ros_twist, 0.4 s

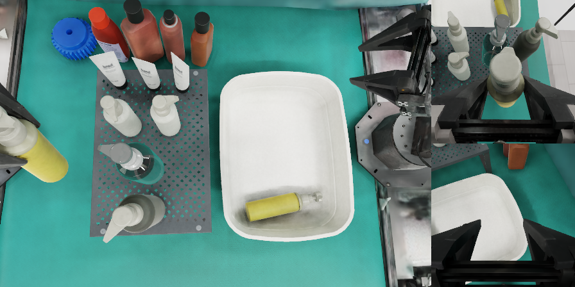R 78 -261 278, 27 68 -69, 93 -36 1, 54. L -63 190 369, -20 -69 -70, -98 7 20, 40. Camera -127 -8 691, 18 -5 -98, 0 -100 5

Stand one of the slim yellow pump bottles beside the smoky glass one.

right_twist: {linear: {x: 0.000, y: 0.000, z: 0.000}, angular: {x: 0.00, y: 0.00, z: 0.01}}
right_gripper: {position: 0.055}
left_twist: {linear: {x: -0.024, y: -0.041, z: -0.110}, angular: {x: -0.20, y: -0.21, z: -0.21}}
left_gripper: {position: 0.000}
